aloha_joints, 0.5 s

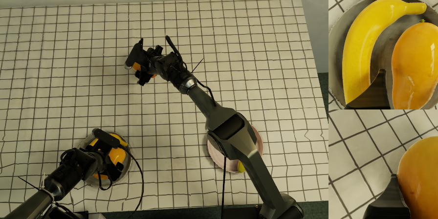R joints 34 144 -132 7 43 -31, 518 80 53, 45 38 -81, 84 -49 23, 60. L joints -34 69 -29 2 41 -1, 178 194 62, 18 -11 -98, -54 -84 0, 76. Camera 23 19 972, 33 -1 -94, -3 -100 0
[-0.596, 1.201, -0.514, 0.032, 0.720, -0.016, 0.76, 0.589, 2.512, -2.301, 0.114, 0.754, -0.548, 0.59]

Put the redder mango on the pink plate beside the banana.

[-0.602, 1.071, -0.748, 0.021, 1.102, -0.013, 1.00, 0.672, 1.911, -1.352, -0.450, 0.436, 0.281, 0.19]
